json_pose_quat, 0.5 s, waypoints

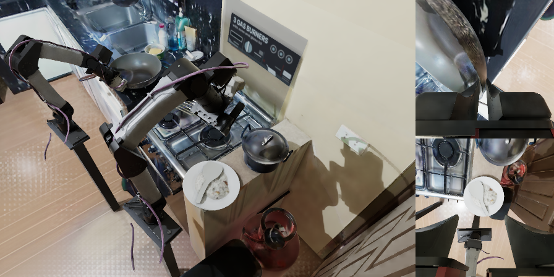R 273 -359 322, 51 -3 -86, -2 -100 2, 87. L 322 386 64, 51 4 -86, -85 -6 -51, 11. Camera -155 -727 926, 47 44 -77, 69 -73 0
{"right": {"position": [0.273, -0.359, 0.322], "rotation": [0.014, 0.964, -0.008, 0.265], "gripper": 0.087}, "left": {"position": [0.322, 0.386, 0.064], "rotation": [0.197, -0.707, 0.655, -0.180], "gripper": 0.011}}

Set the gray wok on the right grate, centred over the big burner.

{"left": {"position": [0.323, 0.385, 0.063], "rotation": [0.195, -0.706, 0.655, -0.184], "gripper": 0.000}}
